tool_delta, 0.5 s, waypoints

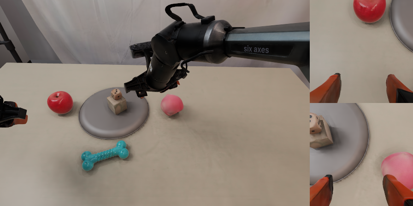R -4 344 391, -18 88 43, 92 0 38, 60. L -343 336 275, 1 87 50, 100 0 -1, 50. Camera 499, 1 71 70, 100 -2 0

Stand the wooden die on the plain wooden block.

R504500497501501500500 L500500500500500500500
